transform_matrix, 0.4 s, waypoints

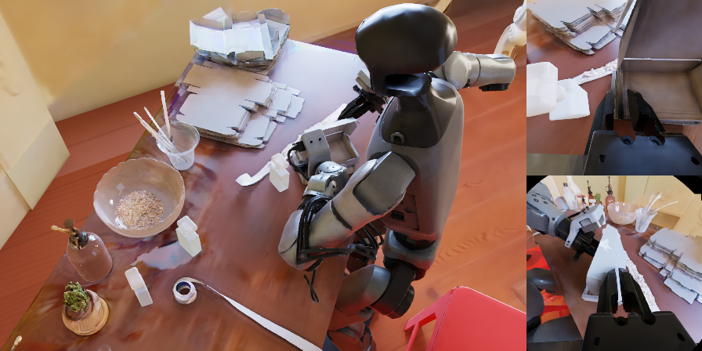R 161 -145 121, 50 78 -39, 84 -55 -2, 4. L 202 -43 45, 58 -53 -63, -67 -74 1, 18. Camera -60 646 1005, 28 -51 -81, -88 -48 0
right matrix: 0.226 0.838 0.496 0.161 0.312 -0.545 0.778 -0.145 0.923 -0.021 -0.385 0.121; gripper: 0.004
left matrix: 0.468 -0.670 0.576 0.202 -0.416 -0.742 -0.526 -0.043 0.780 0.007 -0.626 0.045; gripper: 0.018

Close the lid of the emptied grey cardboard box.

right matrix: 0.227 0.845 0.484 0.143 0.337 -0.535 0.775 -0.125 0.914 -0.013 -0.406 0.113; gripper: 0.003
left matrix: 0.471 -0.659 0.586 0.183 -0.404 -0.752 -0.521 -0.025 0.784 0.008 -0.620 0.069; gripper: 0.020
